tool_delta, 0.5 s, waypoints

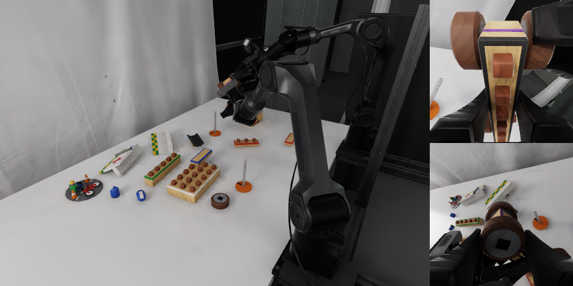R 81 246 968, -81 58 -6, 31 51 80, 51. L 90 317 960, 0 10 100, 82 -57 5, 31. Camera 497, 0 47 88, 100 0 0

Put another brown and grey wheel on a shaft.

R499500501499500501518 L501500500501500499469
